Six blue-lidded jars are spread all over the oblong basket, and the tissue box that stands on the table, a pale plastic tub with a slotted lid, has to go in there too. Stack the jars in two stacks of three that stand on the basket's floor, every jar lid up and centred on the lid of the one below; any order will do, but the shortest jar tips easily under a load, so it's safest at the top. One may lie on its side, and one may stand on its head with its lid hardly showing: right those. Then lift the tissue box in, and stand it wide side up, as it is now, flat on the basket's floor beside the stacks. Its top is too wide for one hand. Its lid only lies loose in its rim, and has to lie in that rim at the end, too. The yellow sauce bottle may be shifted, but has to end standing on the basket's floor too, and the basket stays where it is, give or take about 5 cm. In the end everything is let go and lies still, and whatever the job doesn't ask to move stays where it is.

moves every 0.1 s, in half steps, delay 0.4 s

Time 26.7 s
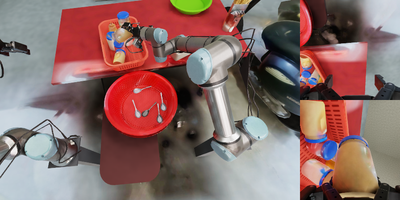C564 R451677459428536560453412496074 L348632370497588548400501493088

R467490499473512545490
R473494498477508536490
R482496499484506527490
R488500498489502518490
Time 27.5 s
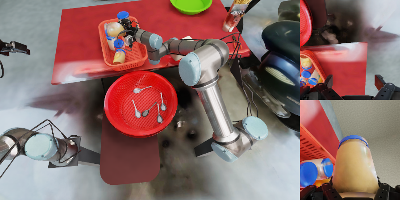C564 R443673460425520563495403524074 L348632370497588548400501493088

R498504498
R498502498
hold
hold
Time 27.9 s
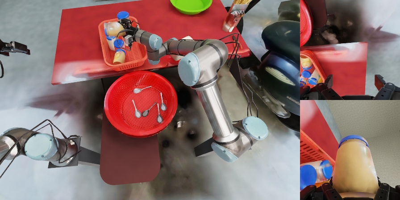C564 R442673460425519563498404526074 L348632370497588548400501493088

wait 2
L503500504
L508500515501498496500
L517498534505494491500
L531498558508490487500
L544498584511486480500
L557498608514484474500
L571500629517482467500
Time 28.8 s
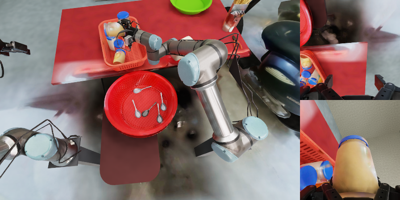C564 R442673460424519563498404526074 L348632371498588548400501492088

L582502647518478461500
L592506662519476456500
L602510672521476450500
L609516679522474446500
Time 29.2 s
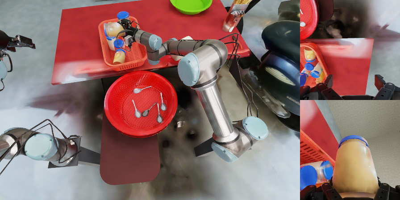C564 R442673460424519563498404526074 L352632380501586551401509487088

L616522682521476442500
L622530683521476438500
L625538679520476434500
L626544673518478432500
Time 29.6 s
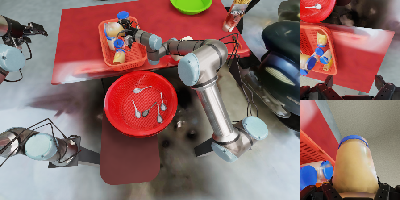C564 R442673460424519563498404526074 L363633398511580559406528480088

L624552661515480431500
L623560649513484429500
L620566633513486429500
L616572618511490429500
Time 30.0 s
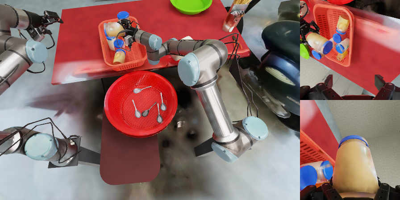C564 R442673460424519563498404526074 L377636421523570567419552474088

L611576600509492430500
L604580581508496432500
L597582564504498435500
L588584547502500437500
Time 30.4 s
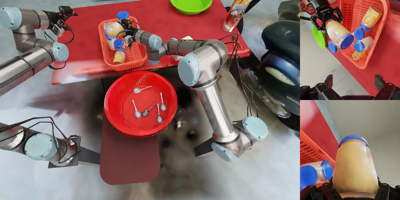C564 R442673460424519563498404526074 L390642437535559573437572472088

L580582532501502441500
L572580519502504445500
L562576508500506451500
L555570502499506456500
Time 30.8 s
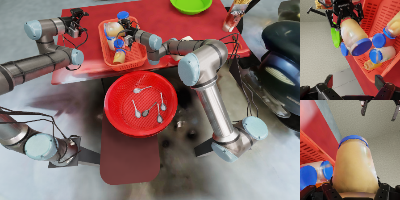C564 R442673460424519563498404526074 L405653450549542576464590474088

L546564495500506462500
L537554492499506468500
L529544491498506476500
L521532491499504482500
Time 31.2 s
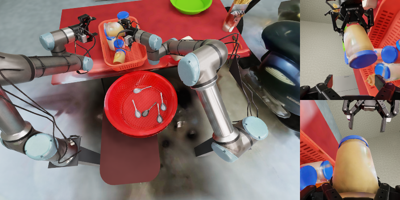C564 R442673460424519563498404526074 L413661453557531576483595474088

L513520494500502490500
L508512497499502494500
L504506497
L502504500
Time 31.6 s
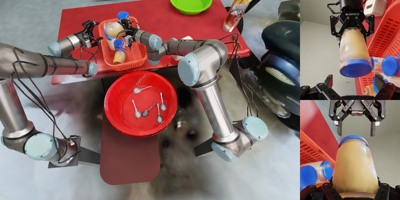C564 R442673460424519563498404526074 L418669453564521574498597474088

hold
hold
hold
hold
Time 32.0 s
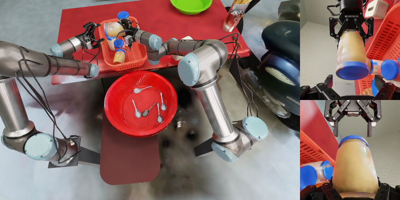C564 R442673460424519563498404526074 L419671452565519574501597474088

hold
L507498507
L512498512
L514500514502500500500
L519502515
L519504517
L519502517
L519504517
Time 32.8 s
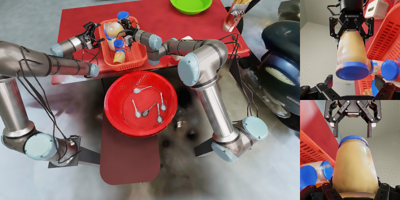C564 R442673460424519563498404526074 L420671453565519574502597474088

L519504515
L516504514
L516504514
L514504512
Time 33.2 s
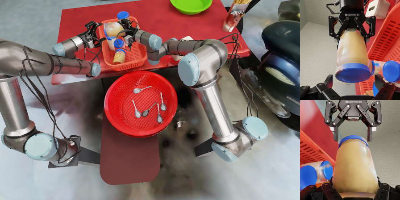C564 R442673460424519563498404526074 L422671455565518574502597475088

L512504510
L512504510
L511502508
L509502509
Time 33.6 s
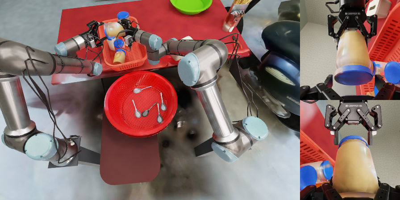C564 R442673460424519563498404526074 L424671457565518574502597475088

L509502507
L509502507
L509502505
L507502505
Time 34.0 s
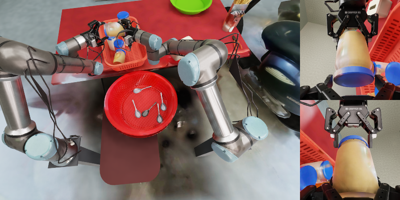C564 R442673460424519563498404526074 L425672458565518574502597475088

L507502505
L507502505
L507502505
L507504505
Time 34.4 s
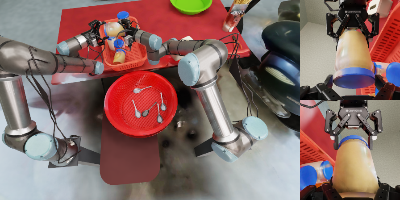C564 R442673460424519563498404526074 L426672459565518574502597475088

L509504505
L507502505
L507502503
L505502503
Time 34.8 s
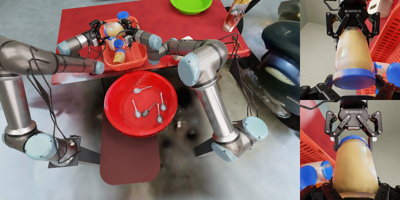C564 R442673460424519563498404526074 L427672459565518574502597475088

L504502501500500500460
L502502502500500500460
L502502502500500500460
hold
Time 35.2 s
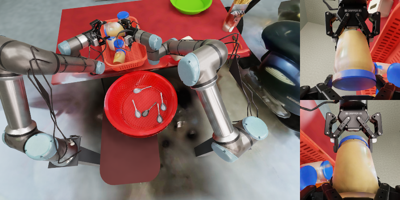C564 R442673460424519563498404526074 L427672460565518574502597475088

L502500500500500500460
L502500500500500500460
L502500500500500500460
hold
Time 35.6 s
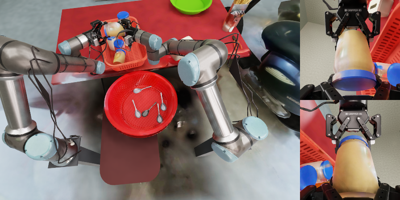C564 R442673460424519563498404526074 L428672460565518574502597475079

R500500498500500500515
R500500498500500500515
R500500498500500500515
R500500498500500500515
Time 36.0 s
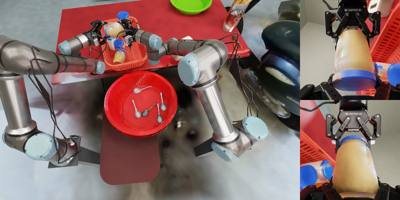C564 R442673460424519563498404526074 L428672460565518574502597475079

R500500498500500500515
hold
hold
hold
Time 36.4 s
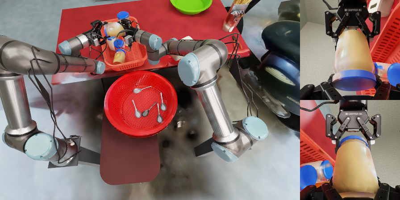C564 R442673460424519563498404526080 L428672460565518574502597475079

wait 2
R515496490
R545488465
R576480440
R585478432
R569484447
R547490464
R525494480
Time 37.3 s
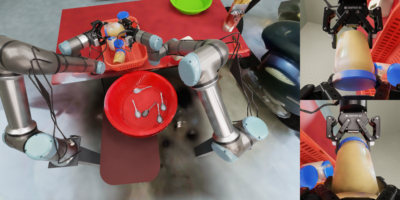C564 R444673458424519563498404526088 L428673460565518574502597475079

R513498492
R508498497
R504500499
hold
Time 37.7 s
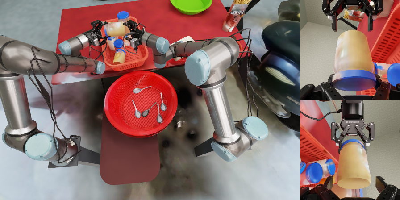C564 R452671451424519563498404526088 L428672460565518574502597475079

hold
hold
hold
R503502506
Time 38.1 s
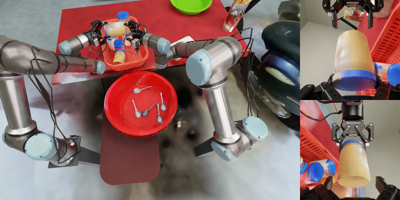C564 R453671450424519563498404526088 L428672460565518574502597475079

R510508515497504496500
R523518531492508489500
R540532550487512482500
R561542569484518474500
R584554582479522467500
R607568590473526460500
R632578595470528452500
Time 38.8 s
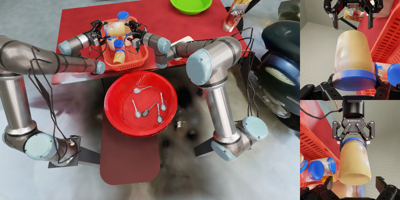C564 R455672452425521563497404528088 L428672460565518574502597475079

R654588591465528447500
R677596582460528441500
R697600566458528436500
R712600550453526434500
